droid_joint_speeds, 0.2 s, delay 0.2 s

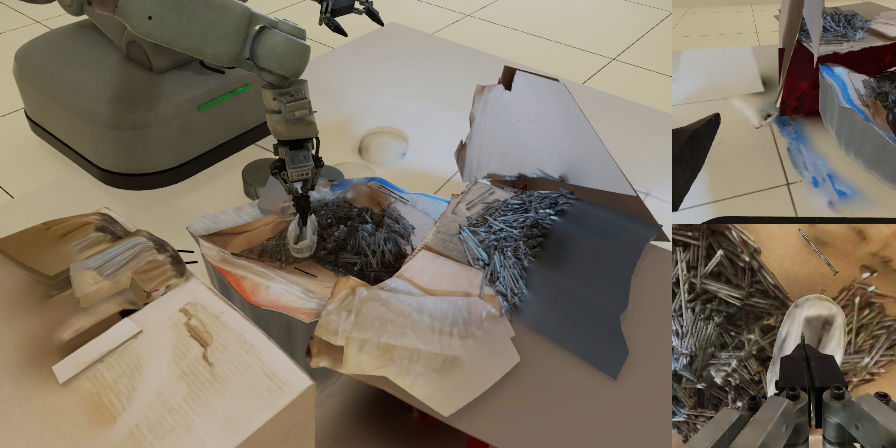R joints 14 47 -78 93 151 6 61, 509 -219 233, 25 -12 -96, -54 -84 -3, 3. L joints 128 -77 -35 -135 -10 -6 4, 298 197 395, 95 -18 -26, -18 -98 2, 101. Camera 1104 -808 927, -51 57 -64, 75 67 1

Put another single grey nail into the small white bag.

[-0.06, 0.00, 0.00, -0.02, -0.03, 0.09, -0.07, 1.00, 0.00, 0.00, 0.00, 0.00, 0.00, 0.00, 0.00, 0.00]
